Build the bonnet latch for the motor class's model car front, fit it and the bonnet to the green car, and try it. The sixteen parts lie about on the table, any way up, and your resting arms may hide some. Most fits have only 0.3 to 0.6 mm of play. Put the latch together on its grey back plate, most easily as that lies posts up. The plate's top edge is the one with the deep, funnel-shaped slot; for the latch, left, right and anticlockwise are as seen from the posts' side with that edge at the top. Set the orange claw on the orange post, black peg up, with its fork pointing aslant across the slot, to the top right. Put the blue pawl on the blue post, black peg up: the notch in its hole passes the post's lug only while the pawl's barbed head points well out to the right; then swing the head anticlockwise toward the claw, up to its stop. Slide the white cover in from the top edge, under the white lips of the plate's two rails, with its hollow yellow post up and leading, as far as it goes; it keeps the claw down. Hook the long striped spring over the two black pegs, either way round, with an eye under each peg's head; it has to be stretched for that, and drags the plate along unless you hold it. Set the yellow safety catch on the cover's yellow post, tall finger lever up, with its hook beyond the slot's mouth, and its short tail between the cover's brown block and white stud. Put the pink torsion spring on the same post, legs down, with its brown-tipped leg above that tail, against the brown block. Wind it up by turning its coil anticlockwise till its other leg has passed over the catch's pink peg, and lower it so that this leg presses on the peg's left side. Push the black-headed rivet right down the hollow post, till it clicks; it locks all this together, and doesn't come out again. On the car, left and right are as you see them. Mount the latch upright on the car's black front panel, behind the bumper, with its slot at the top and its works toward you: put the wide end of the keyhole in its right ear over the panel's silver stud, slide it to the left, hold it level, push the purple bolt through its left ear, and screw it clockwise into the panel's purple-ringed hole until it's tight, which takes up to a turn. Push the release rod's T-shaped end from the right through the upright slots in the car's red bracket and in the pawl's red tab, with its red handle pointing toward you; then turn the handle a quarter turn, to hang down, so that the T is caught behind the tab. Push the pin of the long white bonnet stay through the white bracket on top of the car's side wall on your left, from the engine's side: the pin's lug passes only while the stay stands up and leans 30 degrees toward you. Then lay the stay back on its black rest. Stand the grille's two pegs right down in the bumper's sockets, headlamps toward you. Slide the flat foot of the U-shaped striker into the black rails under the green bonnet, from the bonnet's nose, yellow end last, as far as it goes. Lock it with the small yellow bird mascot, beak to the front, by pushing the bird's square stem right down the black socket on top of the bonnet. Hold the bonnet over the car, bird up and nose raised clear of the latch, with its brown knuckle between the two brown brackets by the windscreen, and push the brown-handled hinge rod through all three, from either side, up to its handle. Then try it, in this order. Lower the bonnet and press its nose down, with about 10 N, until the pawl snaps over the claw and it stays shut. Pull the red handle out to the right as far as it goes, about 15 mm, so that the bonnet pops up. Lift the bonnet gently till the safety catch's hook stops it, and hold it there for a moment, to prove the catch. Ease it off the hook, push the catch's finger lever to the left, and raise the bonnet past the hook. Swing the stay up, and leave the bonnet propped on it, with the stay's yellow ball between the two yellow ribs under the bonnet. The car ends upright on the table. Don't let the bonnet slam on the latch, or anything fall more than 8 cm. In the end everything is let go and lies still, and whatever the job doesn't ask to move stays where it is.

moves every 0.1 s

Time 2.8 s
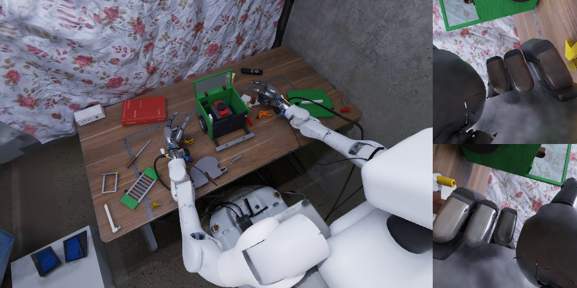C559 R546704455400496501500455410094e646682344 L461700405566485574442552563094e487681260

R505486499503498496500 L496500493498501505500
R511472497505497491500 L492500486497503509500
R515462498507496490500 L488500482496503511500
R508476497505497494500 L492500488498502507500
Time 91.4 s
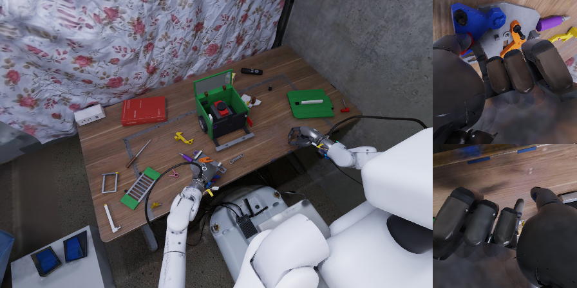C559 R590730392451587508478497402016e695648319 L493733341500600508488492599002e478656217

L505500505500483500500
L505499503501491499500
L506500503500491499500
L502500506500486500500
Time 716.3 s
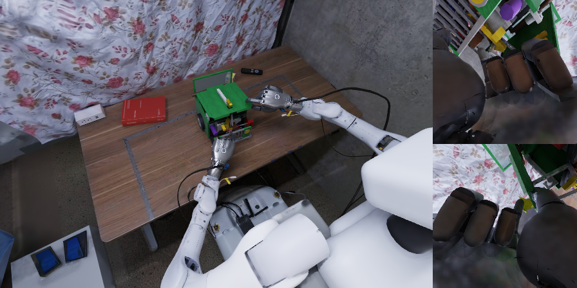C559 R534681410429549550553584494016e666673343 L513714381502563578500422563043e476670241

R502515499499500496500
R502517498500501497500
R502519498
R502519498500500497500
R503519498499500496500
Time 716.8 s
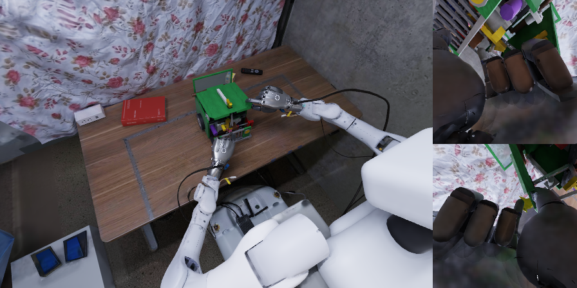C559 R534681410428547551552585495016e666673343 L513714381502563578500422563043e476670241

R503519498498500496500
R502519498498500496500
R502519498499500496500
R502519498499501496500
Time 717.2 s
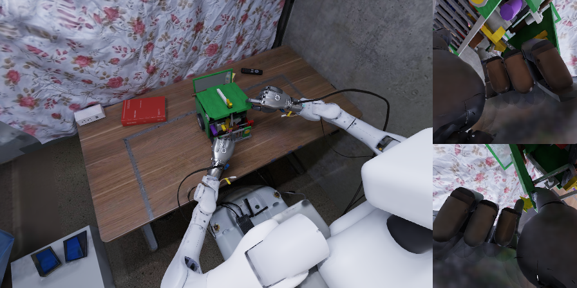C559 R534681410428547551552585496016e665673343 L513714381502563578500422563043e476670241

R502519498498501496500
R502519498498500495500
R503519499498500495500
R503519499498500495500
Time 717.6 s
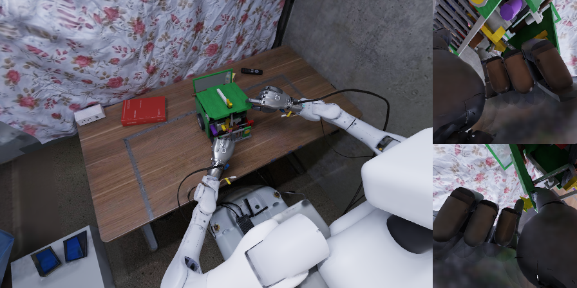C559 R534681410428547551552585495016e666673343 L513714381502563578500422563043e476670241

R502519498498500496500
R502519498499501496500
R502519498499501496500
R503519499498500496500
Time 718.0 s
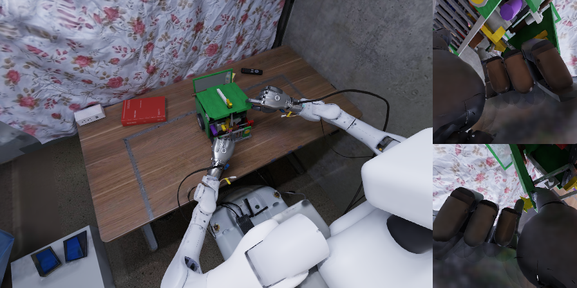C559 R534681410428547551552585496016e666673343 L513714381502563578500422563043e476670241

R503519499498500495500
R502519498498500495500
R502519498498500495500
R502519498499500495500
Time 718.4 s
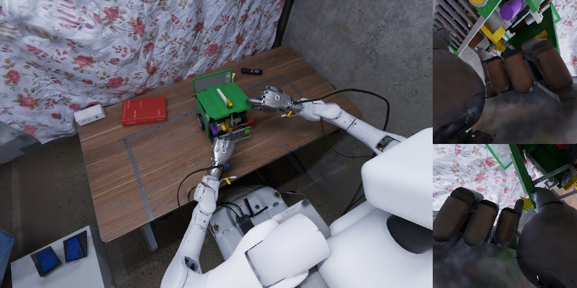C559 R534681410428547551552585495016e665673343 L513714381502563578500422563043e476670241

R502519498499501496500
R502519498498501496500
R503519499498500496500
R503519499498500495500
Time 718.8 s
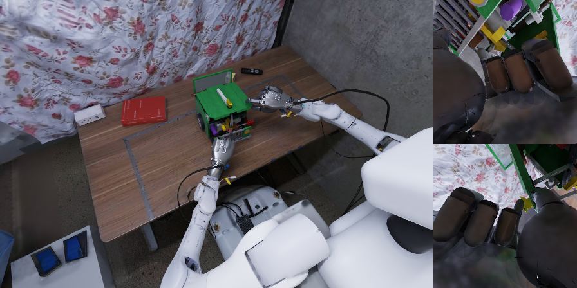C559 R534681410428547551552585495016e666673343 L513714381502563578500422563043e476670241

R502519498498500495500
R502519498499500495500
R502519498499501496500
R502519498499501496500
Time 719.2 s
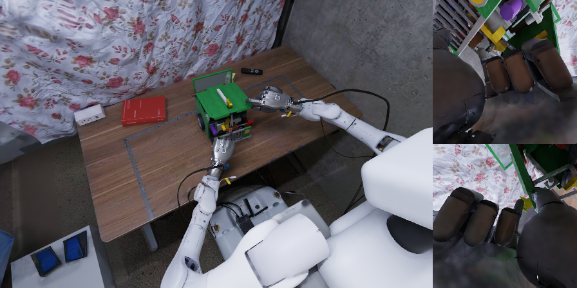C559 R534681410428547551552585496016e666673343 L513714381502563578500422563043e476670241

R502519498498500496500
R503519499498500495500
R503519499498500495500
R502519498498500495500
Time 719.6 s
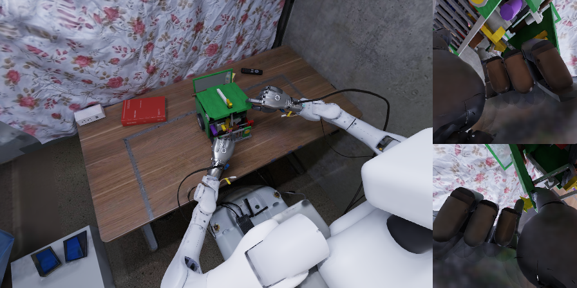C559 R534681410428547551552585495016e666673343 L513714381502563578500422563043e476670241

R502519498498500496500
R502519498499501496500
R502511500495501494500
R501504502490500492500
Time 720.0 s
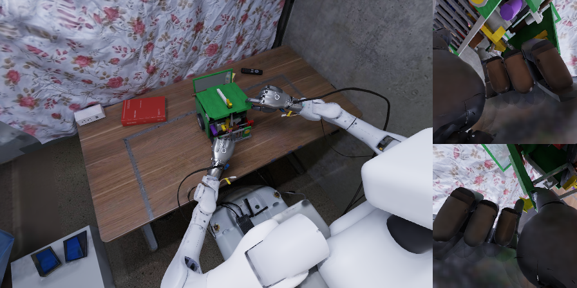C559 R534681410429551548554583491016e666673343 L513714381502563578500422563043e476670241

R501504502494500494510
R501504502499500497510
R502506501500500498505
R502508501
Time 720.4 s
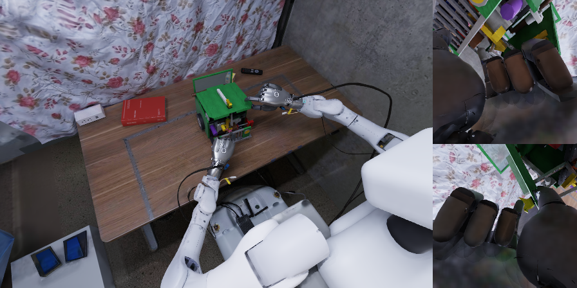C559 R534680410430554547556582489025e666671345 L513714381502563578500422563043e476670241

R502508501
R502508501
R502508501
R502508501
R502508501
R501508501
R501507501
R501507501
R501507501
R501507501
R501507501
R501507501
R501507501
R501507501
R501507501
R501507501
R501507501
R502510500501501499500
R502513499503501499500
R502514498502501500500
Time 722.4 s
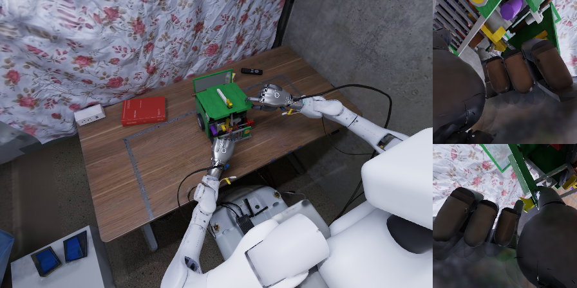C559 R534680410430552548556583492025e666672344 L513714381502563578500422563043e476670241

R502517498501501499500
R502520497502500499500
R502521496
R502520497
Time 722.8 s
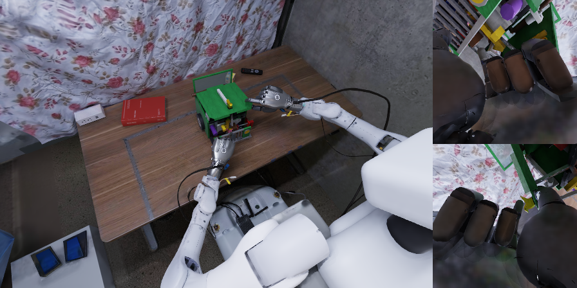C559 R534681410428548551553585496025e666672344 L513714381502563578500422563043e476670241

R502518497499501497500
R501517497499501497500
R501517497498500497500
R501516497498500497500
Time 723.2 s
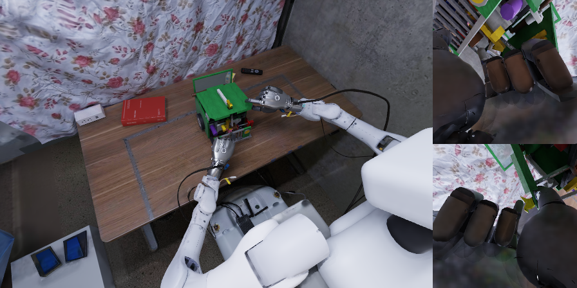C559 R534681410428547551553585496025e666673343 L513714381502563578500422563043e476670241

R501516497498500497500
R501516497498500497500
R501516497498500497500
R501516497498500497500
R501516497498500497500
R501513498499500497500
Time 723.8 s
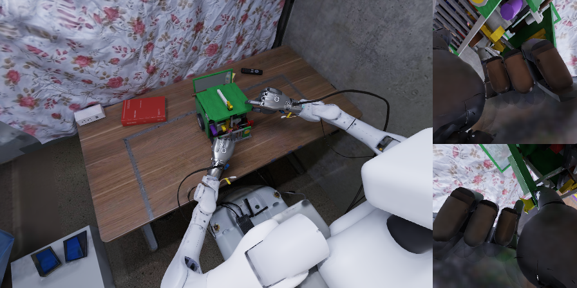C559 R534684410429549551554584495025e666673343 L513714381502563578500422563043e476670241

R501508498
R501504499
R501504499
R501504499
R501504499
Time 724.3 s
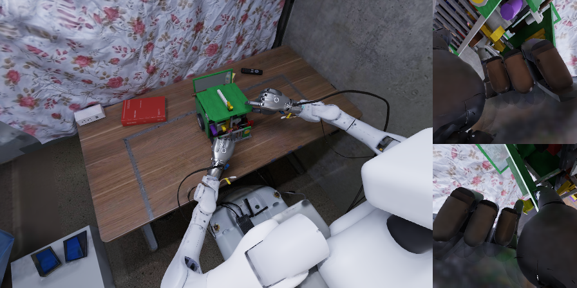C559 R534685410429549551555584495025e666673343 L513714381502563578500422563043e476670241

R501503499
R500502499
hold
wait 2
R500500500499500500491 L495499509499500499500
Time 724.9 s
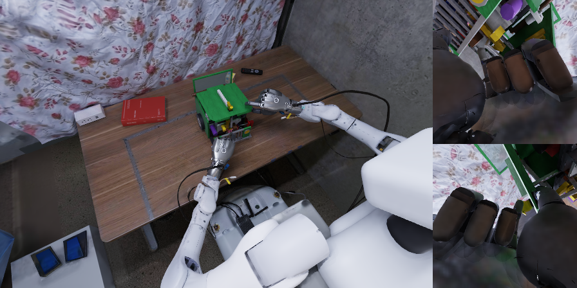C559 R534685410430550551555583495023e666673343 L513714381502563577500423563043e476670242

R500499500499500500491 L490499519
L491498515
R500498501 L493498512
R500498501 L494500513499500499500
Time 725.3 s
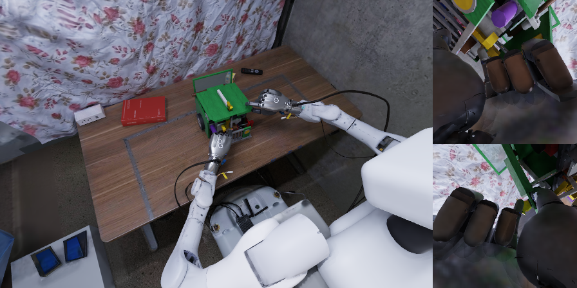C559 R534685409430550550555583494018e666673343 L510714387503564577499423564043e476671246

R500498501 L491501513
L490502510
L492501505
L493501501
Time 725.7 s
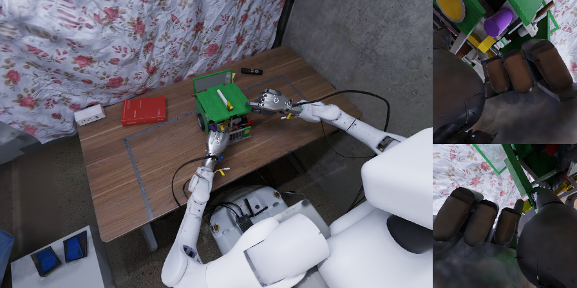C559 R534685409430550550555583494018e666673343 L508714390503564577499423564043e476671249

L493503498
L491504498
L493502499
L493502499
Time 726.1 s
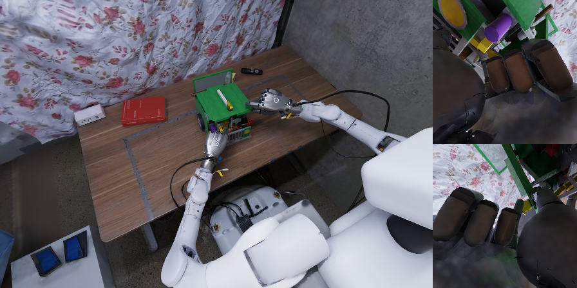C559 R534685409430550550555583494018e666673343 L506715389504564577498423564043e476671249

L492503498
L490505498
L492503499
L495501500
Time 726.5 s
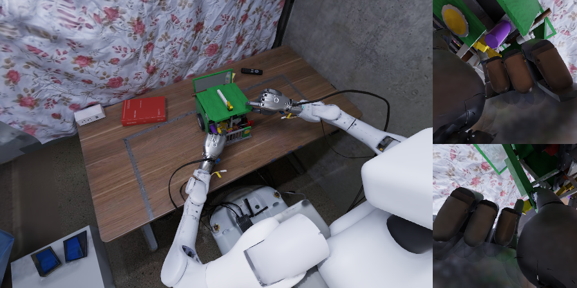C559 R534685409430550550555583494018e666673343 L504717388504564577498423564043e476671249

L497499501
L497499501
L497499500
L497500500
L497500500
L497500500
L497500500
L497500500
L498499500
L499499501
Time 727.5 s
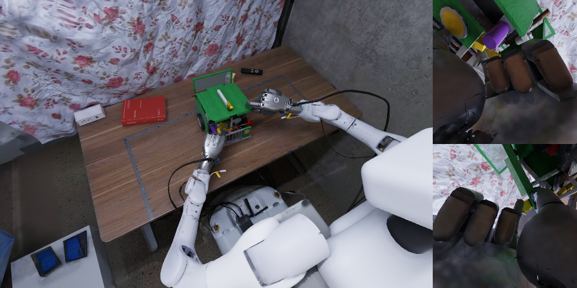C559 R534685409430550550555583494018e666673343 L504717388503564577499423564043e475671249

L499500500
L500500500
hold
R500495502497500499500
R499491503495500498500
R499487503495500497500
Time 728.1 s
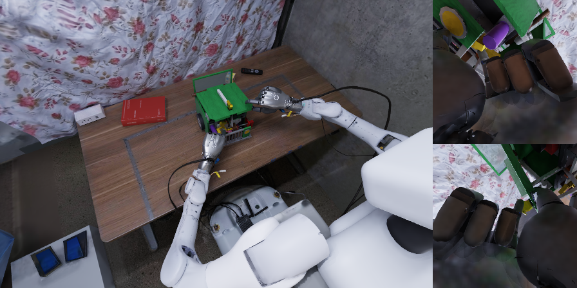C559 R534683410431554548557582489018e666672344 L504717388503564577499423564043e475671249

R498487504495500497500
R498487504495500498500
R498487504495500498500
R498484506493500497500
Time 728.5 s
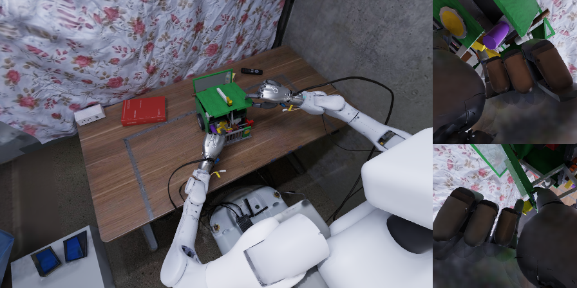C559 R533678412433561542560578482018e666670347 L504717388503564577499423564043e475671249

R497480508491500496500
R496477510490499496500
R495477511490499496500
R497487507495500497500
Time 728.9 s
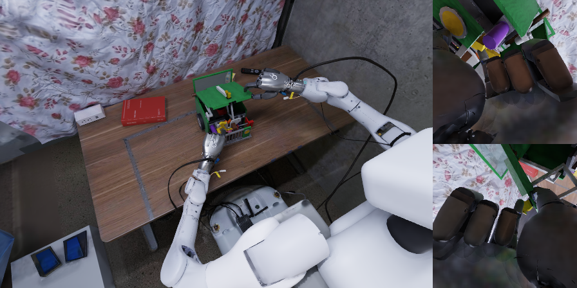C559 R532670416436570533563572471018e664666353 L504717388503564577499423564043e475671249

R498496502
R499502498
R499502499
R500502499
hold
R500502499
R499502499
R499502499
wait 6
R498492505495500498500 L506495503
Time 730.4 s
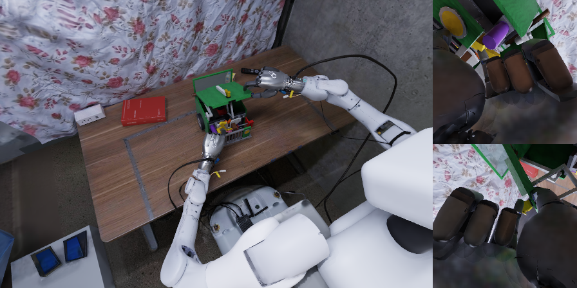C559 R532670416437571531565570469018e663665355 L504716389503564576498424564043e475671249

R496484510490500496500 L513491505
R494476515490500496500 L518489497
R494476516490499496500 L520491488
R493478517490499496500 L519493477
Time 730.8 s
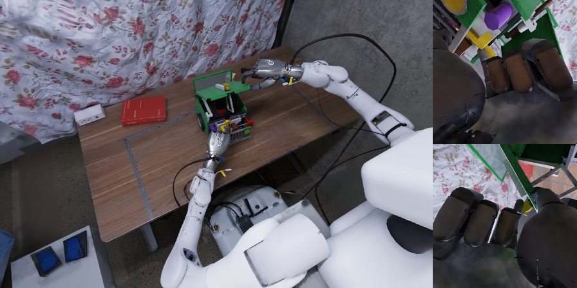C559 R530663421442579518569560459018e658661362 L509712387503564577498423564043e476670246

R493480516491500496500 L517494473
R495486511494500497500 L513498479
R495487511494500498500 L507500490
R495488512492500498500 L503500497
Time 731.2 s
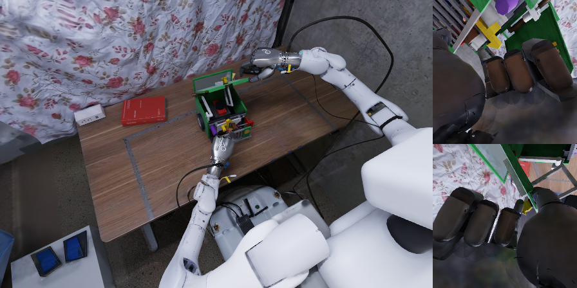C559 R528658426446584509572551452018e653657369 L513711381503564577498423564043e475668240

R495488513493500498500
R496492508497500498500 L501501499
R497494506497500499500 L501501498
R497495505496500499500 L501501498
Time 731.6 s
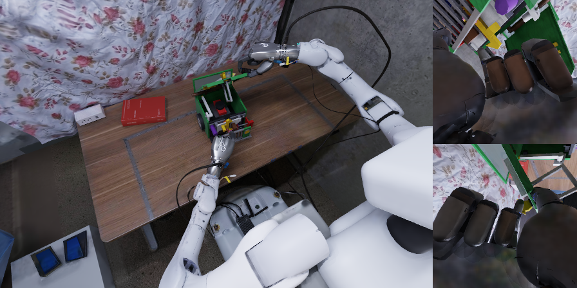C559 R527655429448585503573546449018e649654372 L513711381503564577498423564043e475668240

R497494507496500499500 L501501499
R497494506497500499500
R497495506497500498500
R497495505497500498500 L502500499
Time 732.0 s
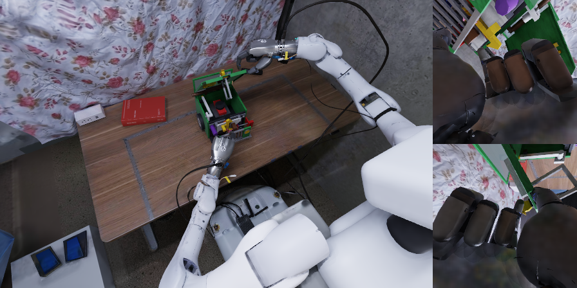C559 R526653431450587499574542447018e646652375 L513711381503564577498423564043e475668240

R498495504 L502500499
R499497502
hold
hold
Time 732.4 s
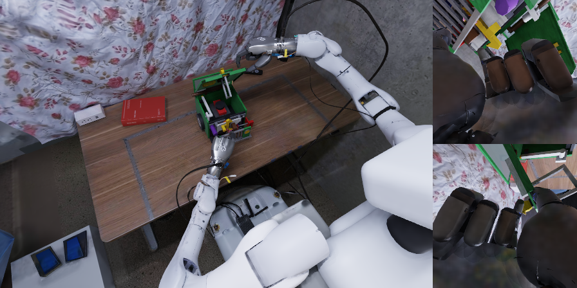C559 R525652433451587498574541446018e645651376 L513711381503564577498423564043e475668240

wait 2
L482488501498504507500
L463475503496508514500
L449463509496509517494
L452463510496509517494
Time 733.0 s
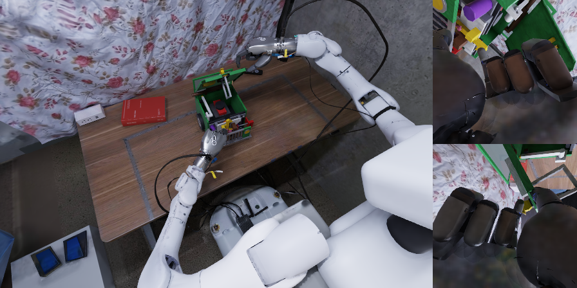C559 R525652432451587498574541446018e645651376 L503705381501569572516428568042e466657242

L457467511497509517494
L459470513497509517500
L464474517496508517500
L467475520496508517500
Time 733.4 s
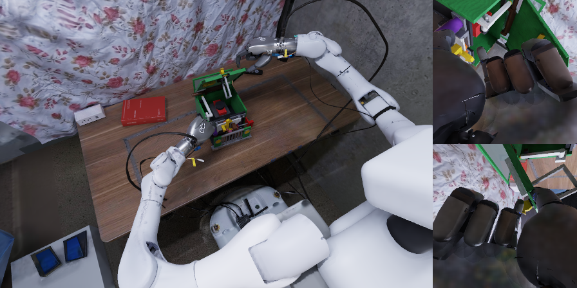C559 R525652432451587498574541446018e645651376 L486694385493574567544442568036e458644250

L476479522497509516493
L482484525497509515493e495499537
L491489528496509515495e498501543
L495490531497509515500
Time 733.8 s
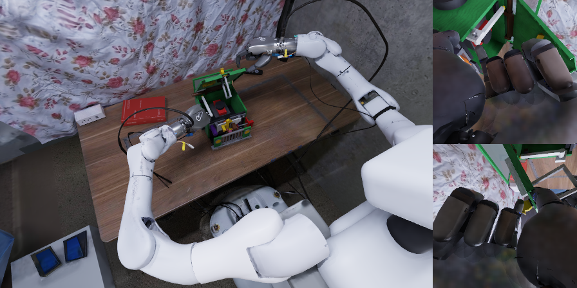C559 R525652432451587498574541446018e645651376 L480691394484575564565459564026e456643265

L503494534497509516500
L508499536496509516500
L514502536496509514500
L514502532497508512500
